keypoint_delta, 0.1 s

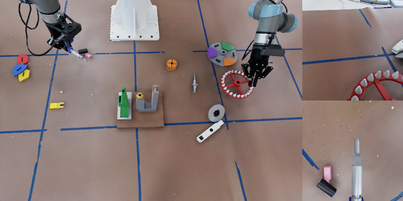R -345 692 589, -5 100 3, -57 0 -82, 23. L 495 742 449, -6 70 -71, -100 0 8, 18. Camera 804, 4 90 43, 100 -4 0

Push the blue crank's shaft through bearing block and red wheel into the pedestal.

R502503498488500477513500513 L500500500518500498483500501
